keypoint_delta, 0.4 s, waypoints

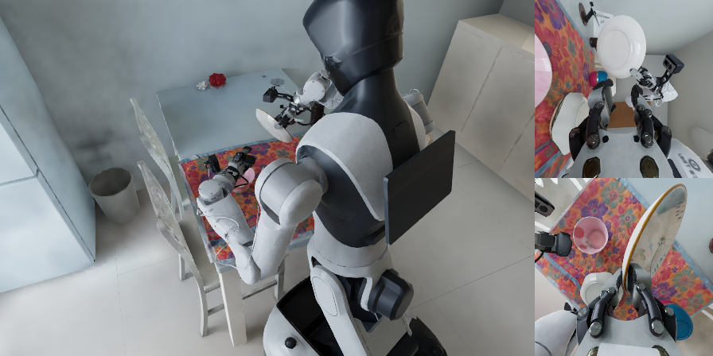R 38 802 1133, -57 80 15, 35 7 93, 8. L -71 844 1017, 46 -5 88, -8 -100 -2, 30. Camera 1054, 0 69 72, 100 0 0

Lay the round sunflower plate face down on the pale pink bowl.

R485480508470469461467484440 L492423493500495501501504501
